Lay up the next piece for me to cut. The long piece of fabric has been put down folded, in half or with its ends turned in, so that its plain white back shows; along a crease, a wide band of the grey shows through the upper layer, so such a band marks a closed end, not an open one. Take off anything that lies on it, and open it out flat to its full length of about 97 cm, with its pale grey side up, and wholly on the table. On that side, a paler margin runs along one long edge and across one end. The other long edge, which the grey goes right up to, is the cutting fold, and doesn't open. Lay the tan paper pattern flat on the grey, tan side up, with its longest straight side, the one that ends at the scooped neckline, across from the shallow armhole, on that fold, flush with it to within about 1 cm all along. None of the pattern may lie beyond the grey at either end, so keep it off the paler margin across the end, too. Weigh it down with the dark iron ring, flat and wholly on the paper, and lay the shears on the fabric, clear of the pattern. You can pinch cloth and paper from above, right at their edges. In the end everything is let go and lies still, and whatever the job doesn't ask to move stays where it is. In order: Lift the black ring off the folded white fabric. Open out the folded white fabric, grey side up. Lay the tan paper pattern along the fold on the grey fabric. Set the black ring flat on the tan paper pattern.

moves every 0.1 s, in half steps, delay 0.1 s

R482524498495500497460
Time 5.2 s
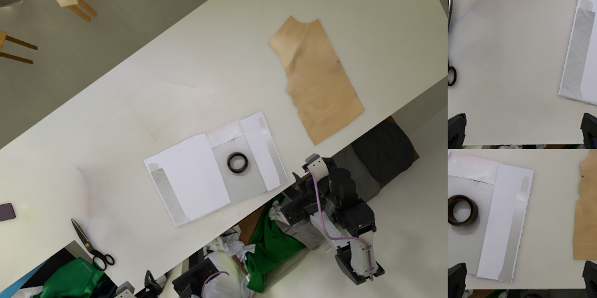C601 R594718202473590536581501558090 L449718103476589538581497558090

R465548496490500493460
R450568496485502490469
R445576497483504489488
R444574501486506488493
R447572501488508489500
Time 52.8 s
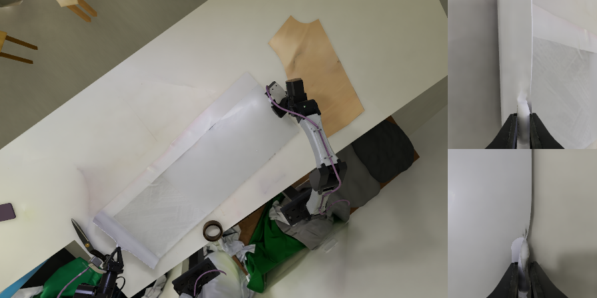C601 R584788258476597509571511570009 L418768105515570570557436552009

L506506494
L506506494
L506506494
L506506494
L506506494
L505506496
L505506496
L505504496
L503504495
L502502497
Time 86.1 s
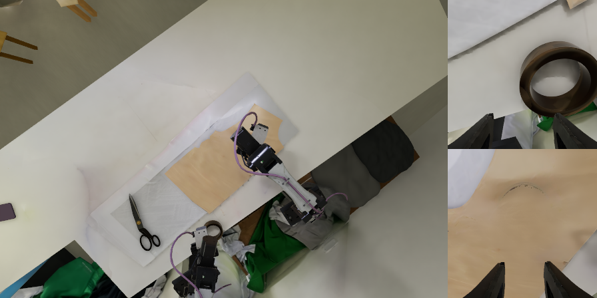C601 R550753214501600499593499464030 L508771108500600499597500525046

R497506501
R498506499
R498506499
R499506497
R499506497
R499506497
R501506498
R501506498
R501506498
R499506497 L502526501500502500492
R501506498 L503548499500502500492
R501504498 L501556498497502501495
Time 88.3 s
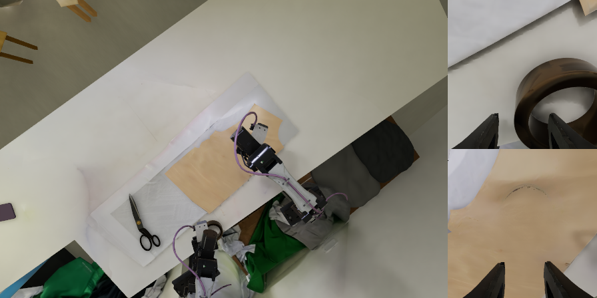C601 R550753215500600500593500464030 L509783110500600500597500524038

L498530489
L497524486
L497520486
L497518483
L497518483
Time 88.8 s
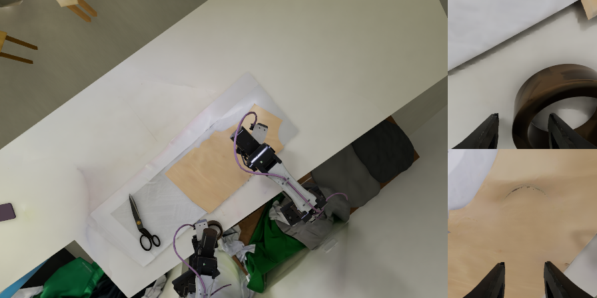C601 R550754215500600500593499464030 L509784110500600501597499524038

L495518482494500501500
L497516486
L498510492
L499504497
hold
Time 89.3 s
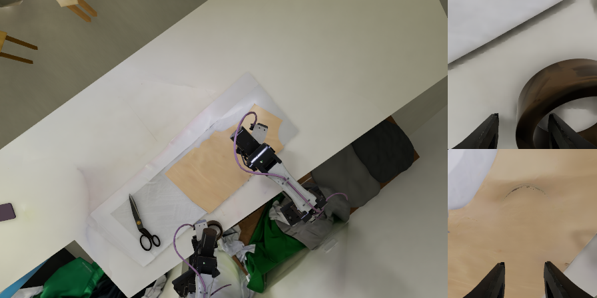C601 R550754215500600499593499464030 L508787108500600499597500524038

hold
hold
hold
L500500500500500500462
L500500500500500500462
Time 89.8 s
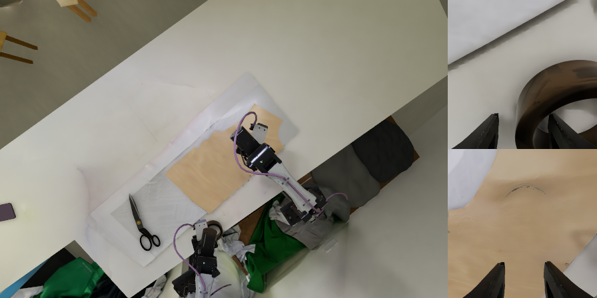C601 R550754215500600499593499464030 L509787109500600499597500524027

L500498500500500500485
L497500501500498500486
L499498502500498500486
L499500502500500500486
L499500502
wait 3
R476516508503510507500
R450532514507520512500
R441536521507524514500
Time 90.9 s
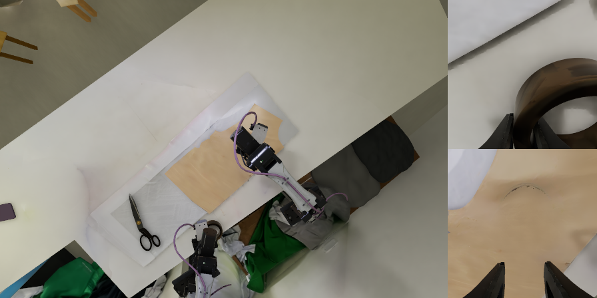C601 R549755215500600499593500462030 L509787108500600499597500524015

R426542525509528518500
R416542525512530522500
R421532524512528522500
R417534527511530524500
R419534528511530524500
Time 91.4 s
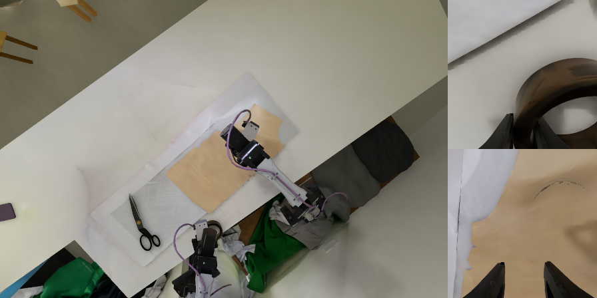C601 R539764218493600503585507448030 L509787108500600499597500524015

R421532529509528523500
R440518522508520520500
R443508520508518520500
R447498522509516518500
R449502519508514517500
